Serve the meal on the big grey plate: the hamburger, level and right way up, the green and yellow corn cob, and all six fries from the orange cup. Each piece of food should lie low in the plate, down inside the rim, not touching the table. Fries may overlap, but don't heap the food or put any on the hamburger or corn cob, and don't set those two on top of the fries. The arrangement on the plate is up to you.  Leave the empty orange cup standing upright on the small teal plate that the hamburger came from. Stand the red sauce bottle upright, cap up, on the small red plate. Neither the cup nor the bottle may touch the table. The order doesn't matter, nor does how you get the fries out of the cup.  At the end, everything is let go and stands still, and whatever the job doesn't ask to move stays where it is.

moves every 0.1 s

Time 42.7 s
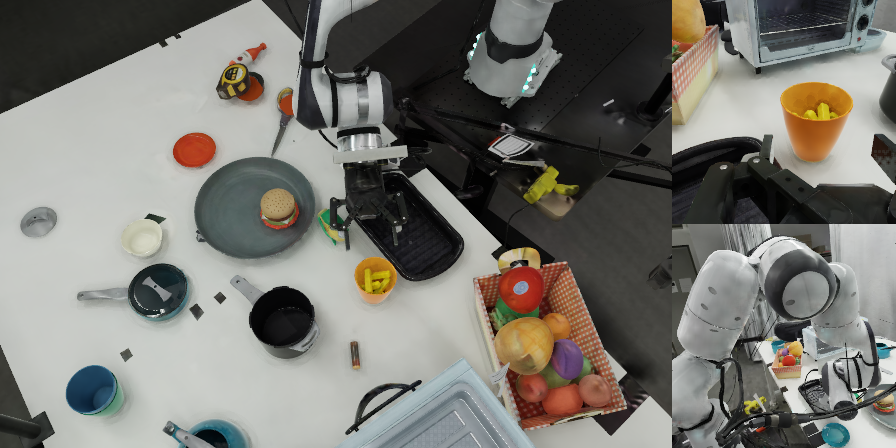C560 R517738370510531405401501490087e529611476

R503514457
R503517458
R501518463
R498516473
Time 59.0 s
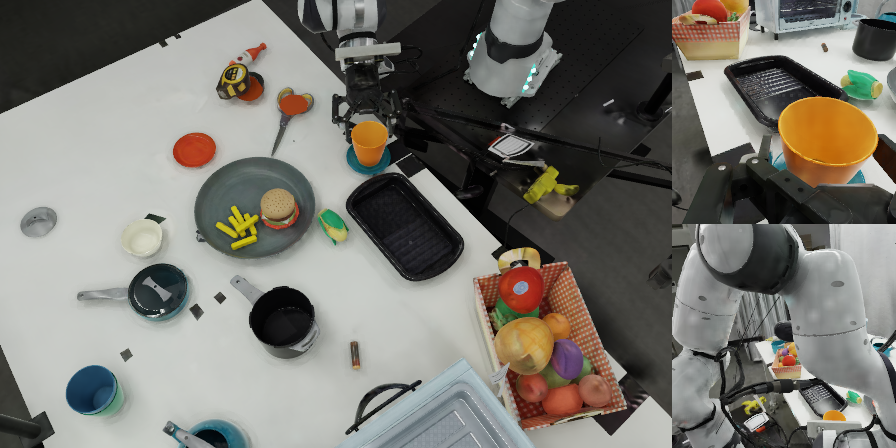C560 R517740440510531405401500489088e535603488

R494473554
R483472561503504500500
R471474562505509499500
R458481560508514498500
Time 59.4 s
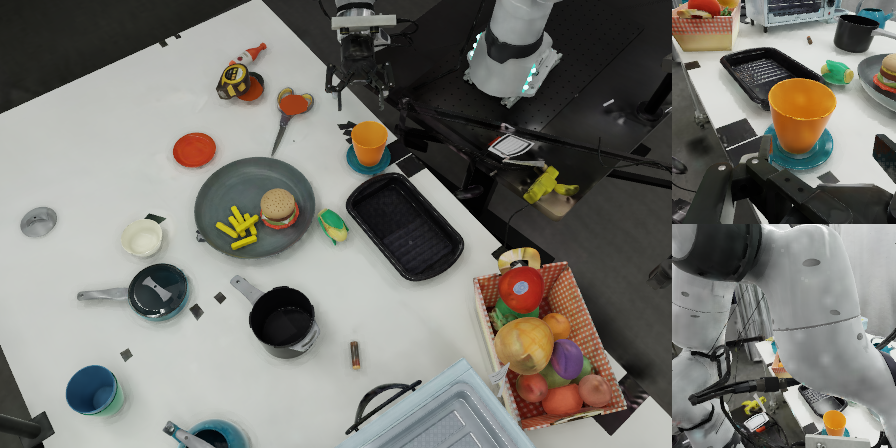C560 R511735458502535406400498497088e539599494

R450487559511517497500
R444494560513519496465
R439497561514521496465
R436498561514522495468
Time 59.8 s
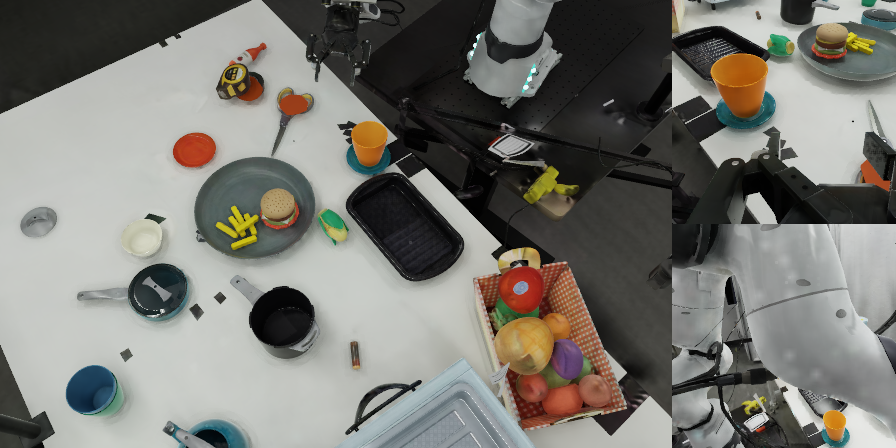C560 R495734477484547413401498517071e543595498

R436498562514523494477
R435499563514523493487
R435499563514523493500
R435499562513523492500
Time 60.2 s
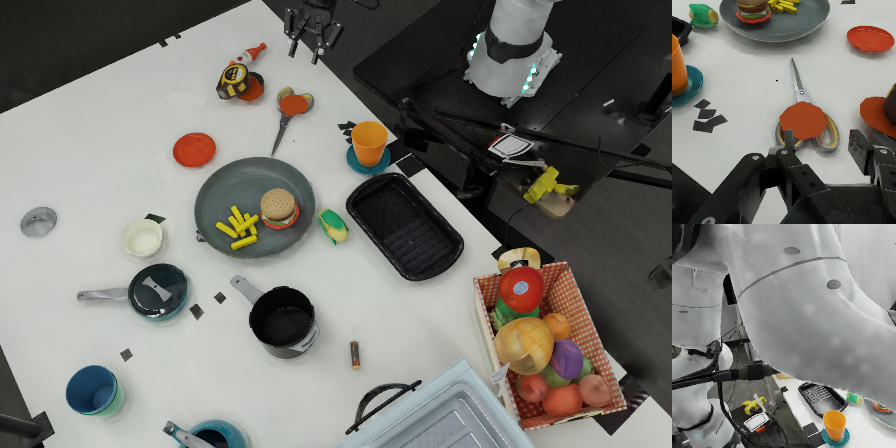C560 R477734496467561428409499540053e545594498

R434500562513523491500
R437502557511521491500
R439505552510520490500
R446512541509516491500
